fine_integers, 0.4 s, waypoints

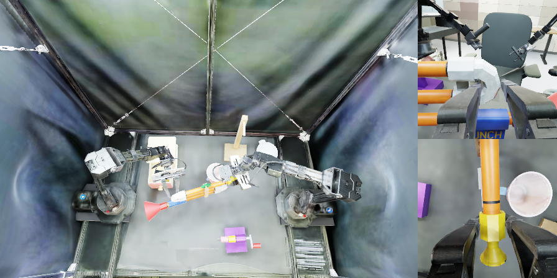R 69 -105 230, -13 39 -91, 95 32 0, 27. L -3 147 220, -96 -28 4, -28 96 10, 25. Camera -228 11 1225, 45 -1 -89, 2 -100 3
6946,-10507,23011,-16209,-22566,-3455,2685,-254,14666,22014,2902,-15080,1494,2469

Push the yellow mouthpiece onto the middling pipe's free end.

6324,-8704,23123,-16175,-22602,-3470,0,-229,14661,21997,2878,-15046,1497,0
